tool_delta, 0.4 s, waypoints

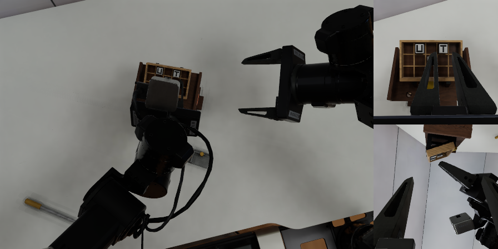R 99 617 188, -78 61 15, -10 12 -99, 76. L -23 652 200, 16 43 89, 99 -1 -17, 19. Camera 839, 0 98 20, 100 0 0

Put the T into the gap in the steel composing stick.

R500500500500500500501 L497499521500500501499
